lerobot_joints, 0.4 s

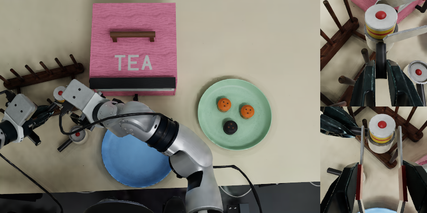R joints -81 -8 38 16 73 72 -21, 314 142 126, 36 62 -70, 86 -50 -1, 50. L joints -12 89 -13 -6 -66 20 -34, 307 225 98, 57 -52 -64, -67 -74 1, 12. Camera 93 -53 930, 27 1 -96, 4 -100 0
{"right_j1.pos": -80.6, "right_j2.pos": -7.5, "right_j3.pos": 38.0, "right_j4.pos": 16.0, "right_j5.pos": 72.9, "right_j6.pos": 71.9, "right_j7.pos": -21.4, "right_grip.pos": 59, "left_j1.pos": -12.1, "left_j2.pos": 89.2, "left_j3.pos": -13.1, "left_j4.pos": -5.9, "left_j5.pos": -66.0, "left_j6.pos": 19.6, "left_j7.pos": -33.7, "left_grip.pos": 14}

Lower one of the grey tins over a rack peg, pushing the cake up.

{"right_j1.pos": -82.6, "right_j2.pos": -6.1, "right_j3.pos": 40.3, "right_j4.pos": 20.7, "right_j5.pos": 70.0, "right_j6.pos": 69.2, "right_j7.pos": -17.6, "right_grip.pos": 54, "left_j1.pos": -12.1, "left_j2.pos": 89.2, "left_j3.pos": -13.1, "left_j4.pos": -5.8, "left_j5.pos": -66.0, "left_j6.pos": 19.6, "left_j7.pos": -33.7, "left_grip.pos": 0}
